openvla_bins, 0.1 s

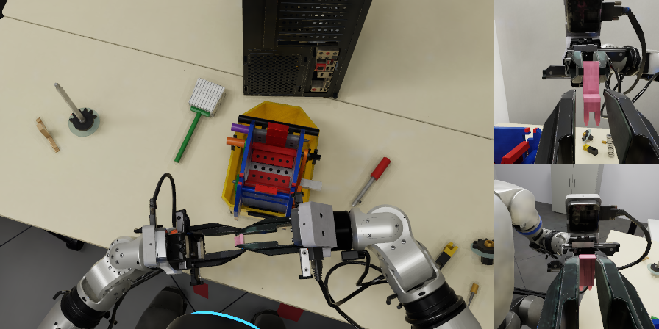R -2 94 660, -99 10 9, -8 -97 24, 11. L -14 100 682, 90 -18 -39, 9 97 -24, 22. Camera 942, 0 -32 -95

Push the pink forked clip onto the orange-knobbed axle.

128 128 128 128 128 128 0 128 128 128 128 128 128 58
